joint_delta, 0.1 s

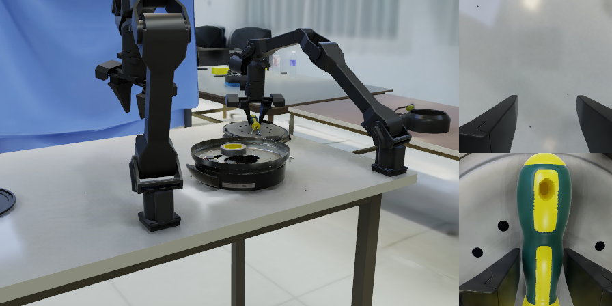R joints 11 141 126 -68 6 36, 504 -231 45, 16 -7 -98, -43 -90 -1, 24. L joints -11 66 64 -72 -1 51, 222 269 177, 28 -4 -96, -85 -48 -22, 40. Camera -805 625 385, 83 -48 -28, -50 -86 0

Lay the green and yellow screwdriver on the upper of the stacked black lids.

R500500500500500500520 L500500500500500500499
